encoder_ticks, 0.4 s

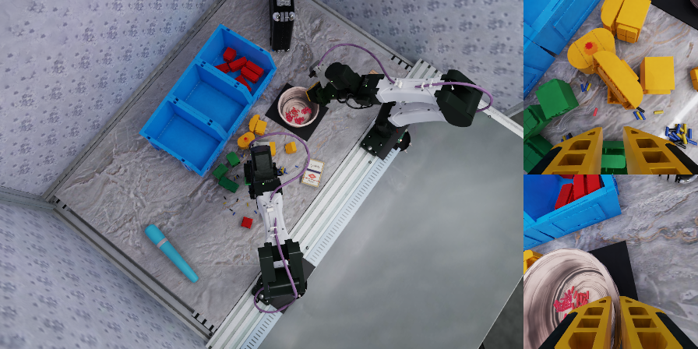R joints 12 60 19 -5 -2 24, 273 -238 65, 67 18 -72, -7 -95 -30, 6. L joints -45 86 46 -19 -4 6, 261 70 69, 41 -31 -86, -72 -68 -10, 18. Camera 87 285 1290, 11 -16 -98, -79 -61 1
2186,2728,2269,1995,2023,2321,6,1538,3023,2573,1828,2003,2113,18

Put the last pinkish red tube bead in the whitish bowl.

2186,2728,2269,1995,2023,2321,2,1572,3130,2585,1871,1975,2143,17
